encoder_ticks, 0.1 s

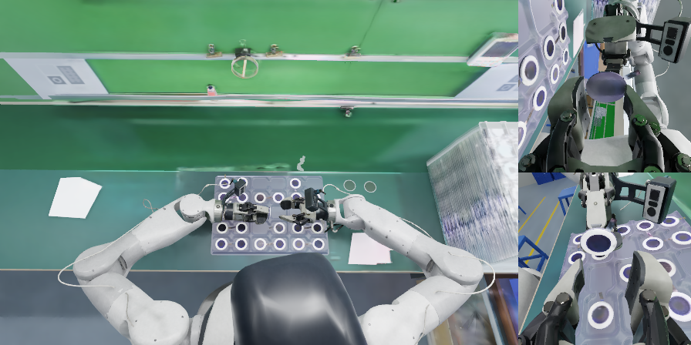R joints -16 -28 -15 -103 -21 -42 -15, 359 -43 122, 4 100 -7, 98 -5 -20, 42. L joints 42 -39 -11 -98 -65 -12 -42, 353 10 122, 0 -100 -9, 14 -8 99, 35. Camera 70 37 1108, 40 0 -92, 0 -100 0
1865,1732,1872,874,1806,1568,1878,42,2524,1603,1927,928,1308,1906,1567,35

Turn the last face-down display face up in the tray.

1849,1716,1878,890,1773,1562,1836,42,2540,1593,1925,939,1295,1882,1569,28
